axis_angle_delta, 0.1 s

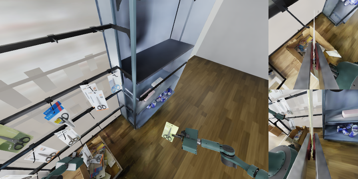R 516 -287 667, 41 79 -46, 82 -54 -20, 2. L 418 448 460, 54 -13 -83, -7 -99 11, 2. Base. Camera 303 0 1383, 68 0 -73, 0 -100 0

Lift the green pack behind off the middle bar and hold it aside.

right position: 0.0 0.0 0.0; rotation: 0.56 0.83 -0.03 0.1; gripper: 0.0
left position: 0.1 0.5 -0.6; rotation: 0.12 0.99 -0.04 0.6; gripper: 0.0
base: 0.0 0.0 0.0
